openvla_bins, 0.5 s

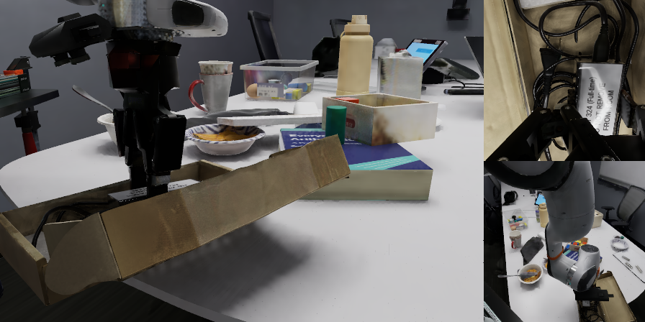R -105 36 462, -1 98 17, -58 -15 80, 46. Camera 210, 0 -96 -30

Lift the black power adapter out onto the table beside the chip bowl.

128 128 128 129 128 127 16
